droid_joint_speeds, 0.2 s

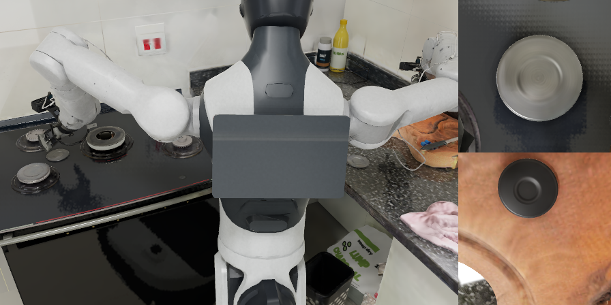R joints -153 22 155 -54 11 -17 70, 488 -593 102, 32 6 -95, 4 -100 -6, 101. L joints 118 31 -76 -95 -70 26 14, 409 664 45, 44 56 -70, 76 -65 -3, 87. Camera -937 144 856, 83 -4 -55, -5 -100 0

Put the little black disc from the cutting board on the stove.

[-0.17, 0.45, -0.04, 0.42, 0.02, 0.13, -0.03, 0.17, 0.00, 0.00, 0.00, 0.00, 0.00, 0.00, 0.00, 0.27]
